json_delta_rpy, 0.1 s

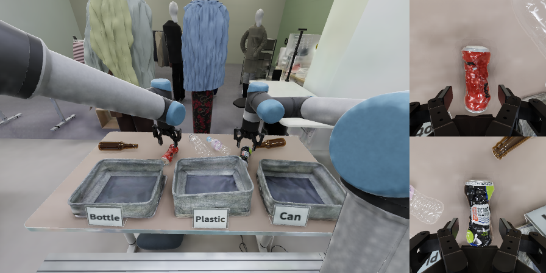R 564 -229 92, 0 0 -100, -42 -91 0, 60. L 584 150 91, 0 0 -100, -27 -96 0, 66. Camera -59 0 566, 83 -4 -55, -2 -100 3

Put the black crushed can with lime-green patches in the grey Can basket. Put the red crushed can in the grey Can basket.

{"right": {"position": {"x": -0.6, "y": -0.6, "z": -12.7}}, "left": {"position": {"x": 0.5, "y": -0.5, "z": -12.4}}}
